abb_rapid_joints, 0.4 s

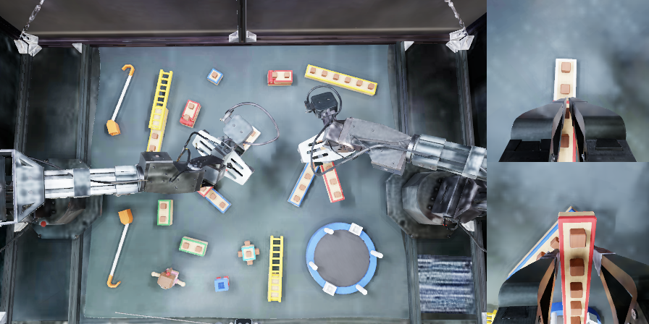R joints -23 -5 35 0 60 52, 110 -196 76, 1 -1 -100, 27 -96 1, 31. L joints 7 14 21 39 35 -75, 127 11 71, 41 -38 -83, -63 -78 4, 0. Camera 0 -7 853, 11 1 -99, 0 -100 -1
T_ROB_R: MoveAbsJ [-23.3,-5.4,34.9,-0.1,59.5,52.0], vmax, fine, tool0;
T_ROB_R: g_MoveTo 30.6;
T_ROB_L: MoveAbsJ [6.8,13.9,20.5,39.5,35.0,-74.6], vmax, fine, tool0;
T_ROB_L: g_MoveTo 0.0;

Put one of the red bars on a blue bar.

T_ROB_R: MoveAbsJ [-18.0,-6.5,35.4,-0.3,59.6,39.6], vmax, fine, tool0;
T_ROB_R: g_MoveTo 0.0;
